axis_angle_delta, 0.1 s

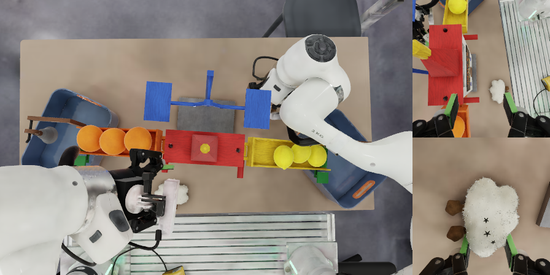R 636 -205 21, -10 17 -98, -10 98 18, 46. L 385 64 381, -3 -49 -87, -100 8 -1, 64. Camera 460 -8 931, 3 -2 -100, -1 -100 2

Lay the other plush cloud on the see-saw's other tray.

right position: 0.0 0.0 0.0; gripper: 0.7
left position: -2.9 2.2 -5.0; rotation: 0.73 -0.34 -0.60 1.7; gripper: 7.8
